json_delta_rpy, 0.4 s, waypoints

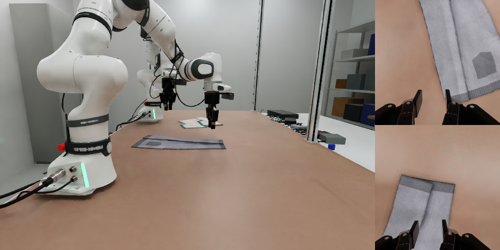R 414 -105 107, 1 -3 -100, 21 -98 3, 41. L 172 57 174, -2 -4 -100, -48 -87 5, 39. Camera 331 -1159 340, -4 98 -21, 100 4 0

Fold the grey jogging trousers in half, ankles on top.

{"right": {"position": {"x": -16.4, "y": 5.6, "z": -3.8}, "rotation": {"roll": 2.0, "pitch": 0.4, "yaw": -17.4}, "grip": 0.45}, "left": {"position": {"x": -56.5, "y": -91.4, "z": -39.6}, "rotation": {"roll": 1.8, "pitch": -0.8, "yaw": 17.5}, "grip": 0.45}}
